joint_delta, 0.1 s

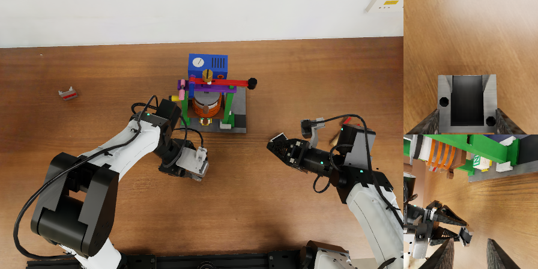R joints -14 69 34 -19 -57 20, 282 -167 154, 49 74 -45, 5 -55 -84, 27. L joints -22 109 65 -49 32 93, 259 49 46, -23 -48 -84, -91 41 1, 44. Camera 70 30 787, 37 -2 -93, -3 -100 1

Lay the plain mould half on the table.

R500501500500500500499 L498526523502479520456
